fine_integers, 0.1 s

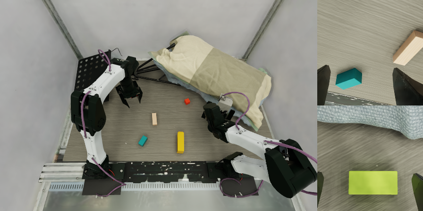R 279 -280 54, 75 -38 -53, -45 -89 0, 87. L 326 165 118, 0 1 -100, 43 -90 -1, 62. Camera -111 12 854, 49 2 -87, -1 -100 -3
27900,-27991,5381,24971,-6011,13789,8720,32603,16506,11778,-30516,-6833,11,6184

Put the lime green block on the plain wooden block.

27872,-28581,5678,24573,-6110,13972,8720,32976,18946,11992,-30514,-7525,177,6232
